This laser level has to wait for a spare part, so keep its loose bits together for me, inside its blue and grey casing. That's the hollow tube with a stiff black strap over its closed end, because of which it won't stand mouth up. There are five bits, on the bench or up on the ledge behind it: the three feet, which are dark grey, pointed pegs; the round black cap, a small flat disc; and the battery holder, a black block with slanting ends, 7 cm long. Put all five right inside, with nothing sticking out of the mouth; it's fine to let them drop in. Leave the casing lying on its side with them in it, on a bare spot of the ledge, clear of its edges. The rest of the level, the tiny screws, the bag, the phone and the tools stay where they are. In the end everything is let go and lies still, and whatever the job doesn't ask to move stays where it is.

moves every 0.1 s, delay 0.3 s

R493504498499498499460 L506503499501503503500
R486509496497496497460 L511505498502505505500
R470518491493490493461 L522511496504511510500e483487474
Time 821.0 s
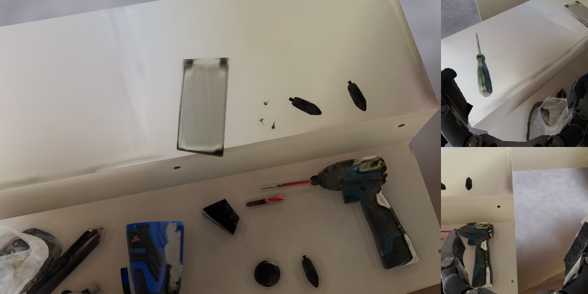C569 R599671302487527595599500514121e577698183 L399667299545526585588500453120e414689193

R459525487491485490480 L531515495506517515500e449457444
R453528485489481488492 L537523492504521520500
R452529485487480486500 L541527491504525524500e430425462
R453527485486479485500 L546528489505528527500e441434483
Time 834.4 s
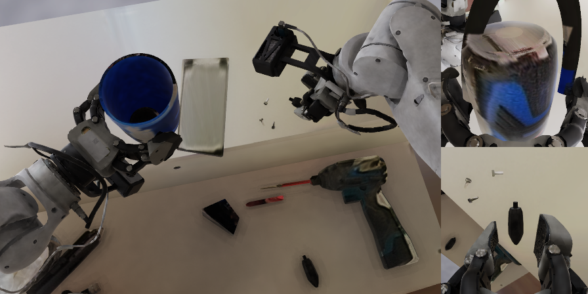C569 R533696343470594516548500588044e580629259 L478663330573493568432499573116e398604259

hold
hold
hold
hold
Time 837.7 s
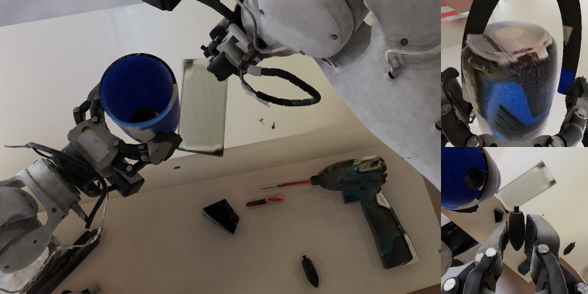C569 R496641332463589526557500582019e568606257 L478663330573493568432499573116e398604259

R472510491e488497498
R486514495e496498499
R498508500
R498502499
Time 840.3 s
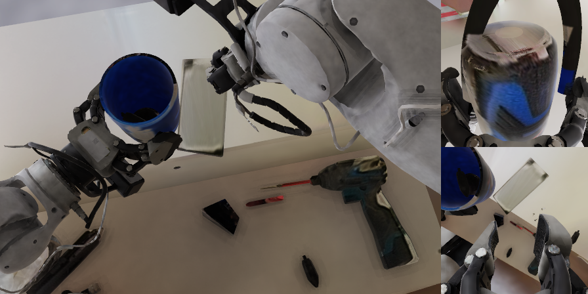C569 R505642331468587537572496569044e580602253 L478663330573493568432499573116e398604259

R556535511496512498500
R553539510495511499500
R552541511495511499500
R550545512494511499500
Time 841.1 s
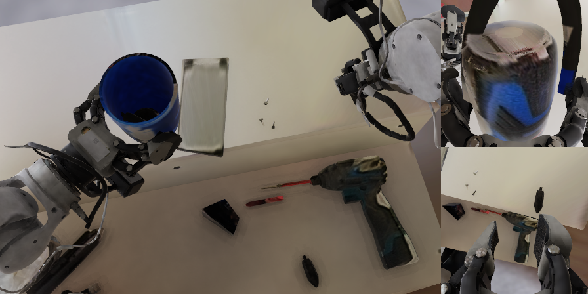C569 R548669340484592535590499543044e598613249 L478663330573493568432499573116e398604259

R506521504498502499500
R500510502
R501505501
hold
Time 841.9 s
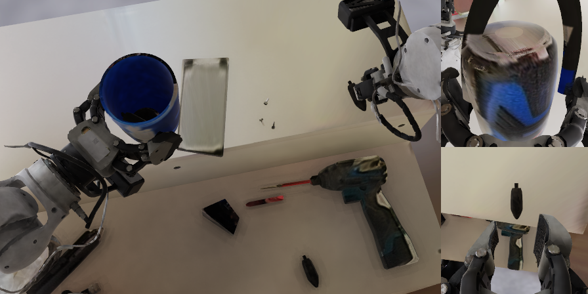C569 R557683343488594532593500536044e597619251 L478663330573493568432499573116e398604259

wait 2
R499507502
R498513504
R497523506
R496529508
R497526507
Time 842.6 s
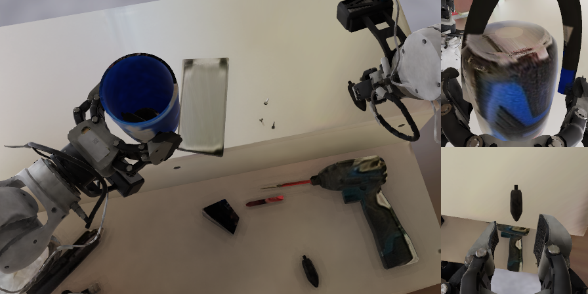C569 R557685344488594532593500536044e596620252 L478663330573493568432499573116e398604259

R498520505
R499511504
R499508502
R500504501
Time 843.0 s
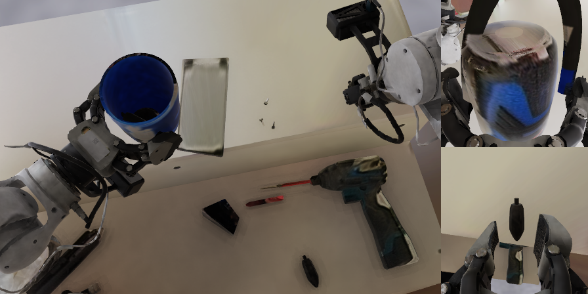C569 R556695347488594532593500536044e592625254 L478663330573493568432499573116e398604259

hold
hold
hold
R500500500499500500462
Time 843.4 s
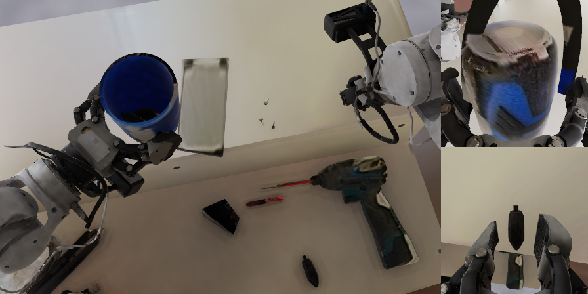C569 R555697348488594532593500536044e591626255 L478663330573493568432499573116e398604259

R500500500499500500462
R499500500500500500475
R500500499500500500488
R500500499500500500488
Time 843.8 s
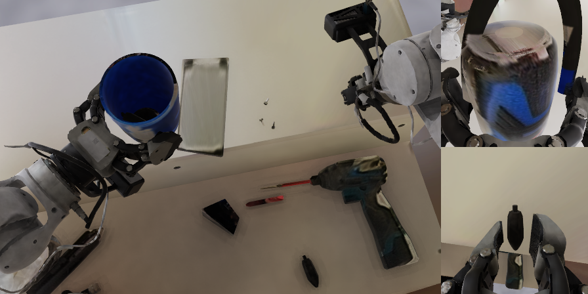C569 R556697348488594531593500536025e590626255 L478663330573493568432499573116e398604259

R500500500500500500488
hold
hold
hold
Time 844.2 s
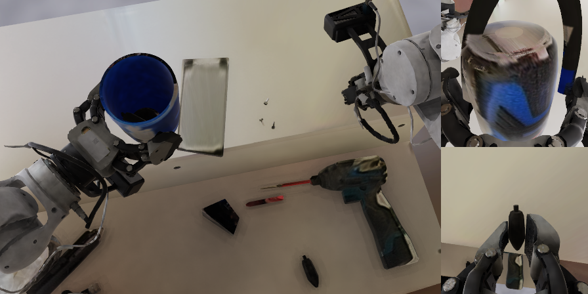C569 R555697348488594532593500536019e590626255 L478663330573493568432499573116e398604259

hold
R499489500
R499479499
R492457499
R488443498502498501490
R476434497504496501490
R469434494504496501490
R458438491504496502490
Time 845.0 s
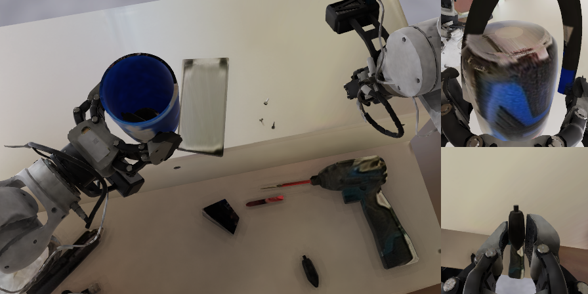C569 R554687347488594530593500536019e591621254 L478663330573493568432499573116e398604259

R452442489504495502490e487479500
R446450486504494502490
R442454485504495502490
R439461482504495502490
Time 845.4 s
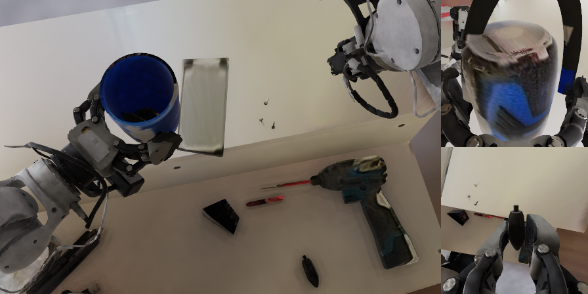C569 R541663344485593534591500541019e588611254 L478663330573493568432499573116e398604259

R436465482504494502490
R434472481504494502490
R432476481504495502490
R432483481504495502490
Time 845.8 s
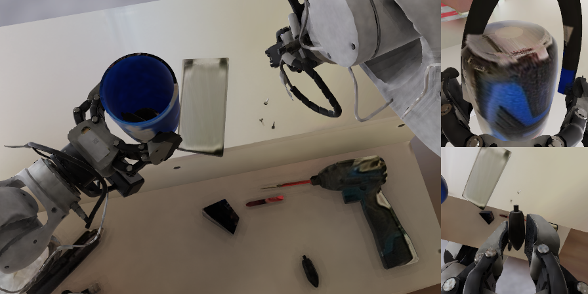C569 R518647338480591537588500547019e579604254 L478663330573493568432499573116e398604259

R431488481504495502490
R441498483503496501490
R449505485502497501490
R469510491
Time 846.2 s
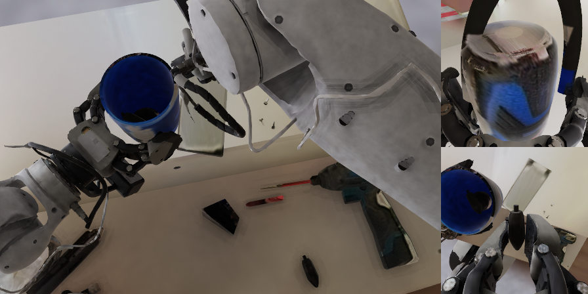C569 R491639330476589540585500553019e566600255 L478663330573493568432499573116e398604259

R483512495
R495507500
R497503500
hold
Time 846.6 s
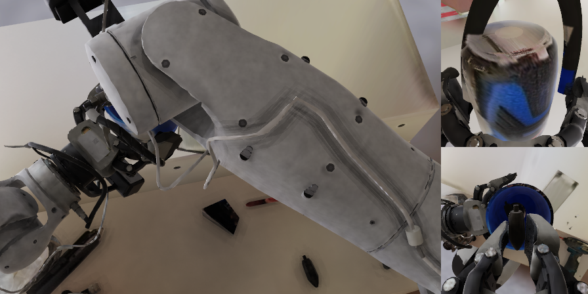C569 R474641326473587541583500555019e554601256 L478663330573493568432499573116e398604259

hold
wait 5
R500500500501500500526
R500500500501500500526
R501500499500500500520
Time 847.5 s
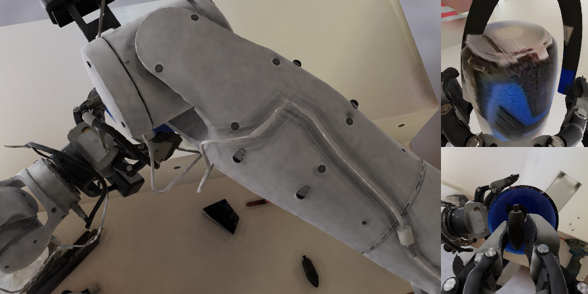C569 R473643326473587541583500555019e554602256 L478663330573493568432499573116e398604259

hold
hold
hold
hold
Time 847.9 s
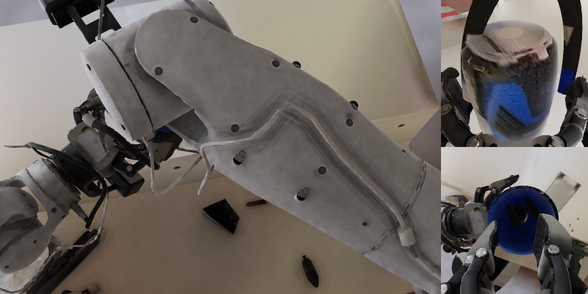C569 R473643326473587541583499555043e554602256 L478663330573493568432499573116e398604259

R503494497
R506488495
R521490485499501498500
R535496475498502497500
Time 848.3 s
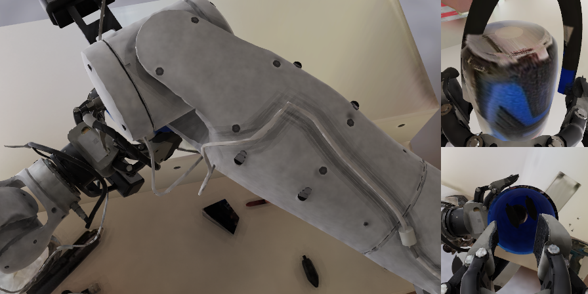C569 R473642325473587541583499555043e555601256 L478663330573493568432499573116e398604259

R545510469498502496500
R549522466498502496500
R548534466497502495500
R546540468496502495500e545503489
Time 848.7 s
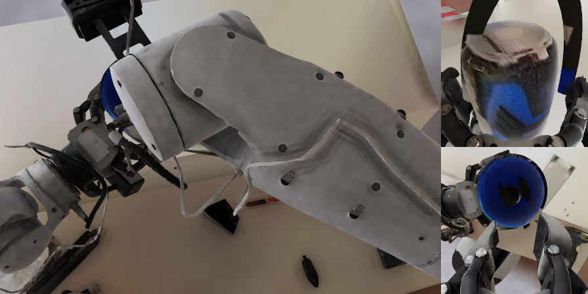C569 R483641318477589540585498553043e565599254 L478663330573493568432499573116e398604259

R543545469496503496500e539506489
R544546472496504496500
R540550472495503496500
R538553474494504497500
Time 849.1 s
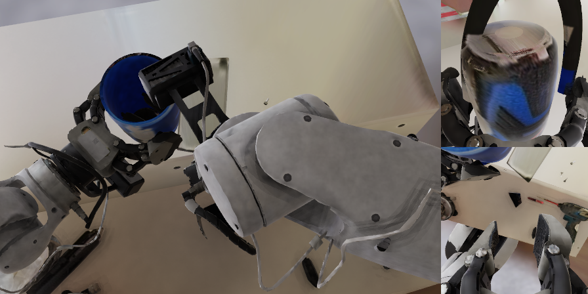C569 R502654305484592536587496550043e584600251 L478663330573493568432499573116e398604259

R536555475494504497500
R535556476493504498500
R533558476493504499500
R532559478493505499500
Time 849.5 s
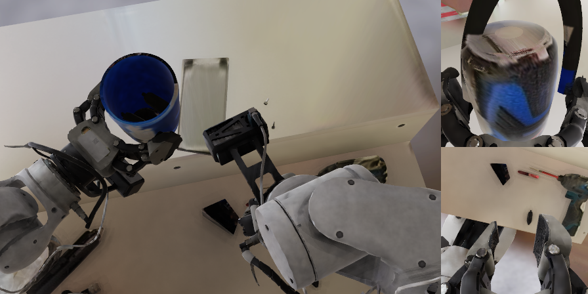C569 R518674294490594531589495545043e598607247 L478663330573493568432499573116e398604259

R529561479493504499500
R527561481493504499500
R522554485494503500500
R516547488495503500500
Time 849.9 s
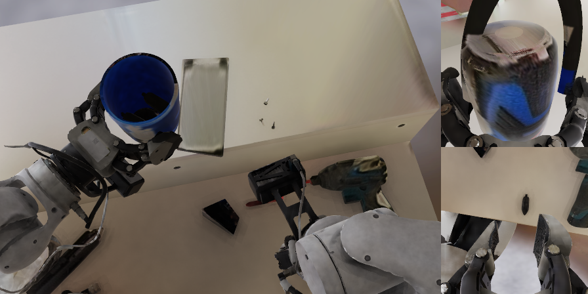C569 R530697286493597524592497540043e607618244 L478663330573493568432499573116e398604259

R510533495497502500500
R505523497
R502510501
R501504500
